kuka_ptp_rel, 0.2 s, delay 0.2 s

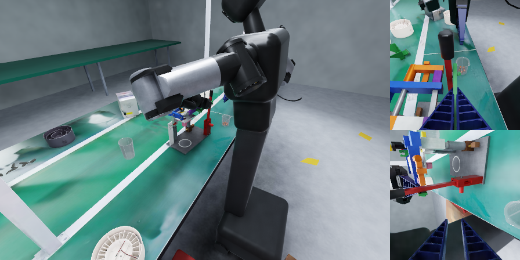R joints 21 -44 -18 -121 -109 87 -83, 174 -188 194, 13 86 -49, -6 -49 -87, 24. L joints -58 70 -78 -130 -67 -18 -32, 209 -33 216, -10 -88 -46, -99 11 2, 6. Camera -163 769 644, 41 -72 -56, -87 -50 0

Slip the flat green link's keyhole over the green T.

R: GRIP(23.5)
L: PTP_REL {A1 -0.01, A2 0.00, A3 -0.06, A4 0.00, A5 0.00, A6 0.00, A7 0.00}
L: GRIP(20.7)
